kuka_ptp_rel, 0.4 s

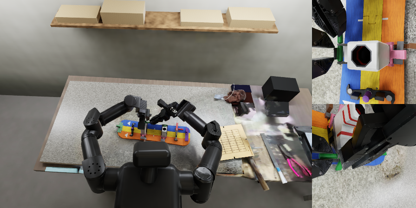R joints 114 -153 -102 -67 -42 24 57, 492 26 56, -15 74 -66, 97 -4 -26, 10. L joints -77 27 -84 -76 -36 -40 -72, 509 75 69, 20 -1 -98, 4 100 0, 19. Camera -151 -37 1344, 53 2 -85, 5 -100 0

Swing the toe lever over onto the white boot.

R: GRIP(0.0)
L: PTP_REL {A1 0.78, A2 1.56, A3 0.35, A4 -3.87, A5 -1.35, A6 2.32, A7 -0.45}
L: GRIP(20.0)
